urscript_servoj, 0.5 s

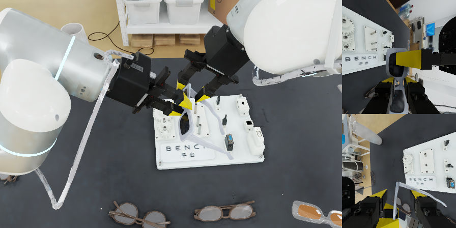R joints 54 -40 -24 108 8 47 30, 566 -12 229, 0 53 -85, -2 -85 -53, 47. L joints 7 -33 -14 126 -12 67 5, 518 3 231, -1 -84 -54, 0 -54 84, 20. Camera 110 35 685, 65 -1 -76, -1 -100 0
servoj([0.9393, -0.6985, -0.4258, 1.8777, 0.1355, 0.8233, 0.5258]) # right
rq_move(112) # right
servoj([0.1255, -0.5734, -0.2489, 2.2001, -0.2039, 1.1744, 0.0821]) # left
rq_move(196) # left

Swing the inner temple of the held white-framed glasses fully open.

servoj([0.9363, -0.6490, -0.4418, 1.8537, 0.1085, 0.7615, 0.5365]) # right
rq_move(114) # right
servoj([0.1255, -0.5734, -0.2486, 2.1985, -0.2039, 1.1742, 0.0816]) # left
rq_move(255) # left
